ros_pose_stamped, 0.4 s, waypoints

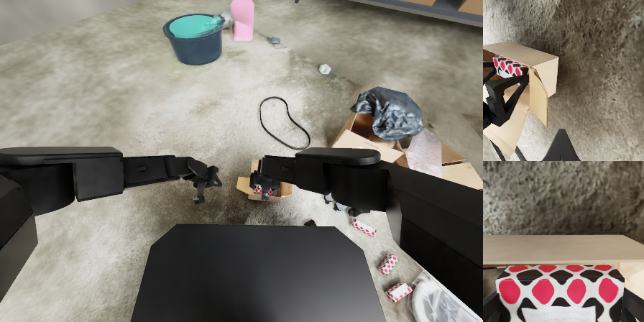R 492 -53 65, -19 3 -98, 10 99 1, 81. L 474 135 156, -2 -58 -82, 1 82 -58, 0. Base. Camera 216 27 774, 51 3 -86, 2 -100 -2
right_pose: {position: {x: 0.4918, y: -0.0525, z: 0.0647}, orientation: {x: -0.050, y: -0.994, z: -0.011, w: 0.094}}
right_gripper: {position: 0.0812}
left_pose: {position: {x: 0.4743, y: 0.1351, z: 0.1564}, orientation: {x: -0.008, y: -0.953, z: 0.303, w: 0.006}}
left_gripper: {position: 0.0000}
base: {forward: 0.0000, left: 0.0000, turn_left: 0.000}

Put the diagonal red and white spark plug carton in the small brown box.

right_pose: {position: {x: 0.4912, y: -0.0539, z: 0.0464}, orientation: {x: -0.052, y: -0.994, z: -0.009, w: 0.092}}
right_gripper: {position: 0.0797}
left_pose: {position: {x: 0.4743, y: 0.1351, z: 0.1564}, orientation: {x: -0.007, y: -0.953, z: 0.303, w: 0.006}}
